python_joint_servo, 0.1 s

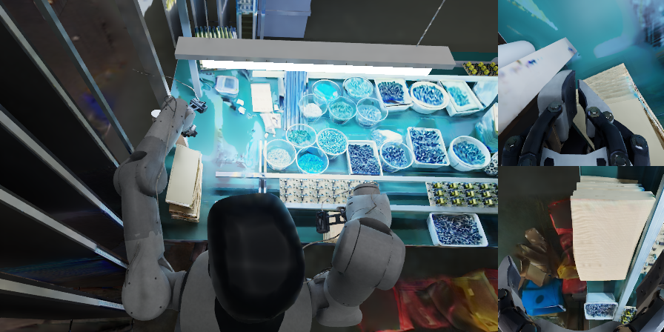R joints -98 98 65 -132 -26 -38 -23, 251 -345 170, 0 0 -100, 100 -3 0, 126. L joints -23 -77 64 -47 -43 -19 -50, 644 264 175, 34 2 -94, -50 -84 -20, 0. Camera -88 0 1198, 50 1 -87, 4 -100 2
right.servo_j([-1.715, 1.705, 1.141, -2.301, -0.459, -0.663, -0.395])
right.gripper.move(0.126)
left.servo_j([-0.402, -1.345, 1.110, -0.826, -0.753, -0.330, -0.880])
left.gripper.move(0.000)

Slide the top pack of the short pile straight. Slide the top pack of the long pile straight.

left.servo_j([-0.366, -1.346, 1.117, -0.836, -0.739, -0.314, -0.833])
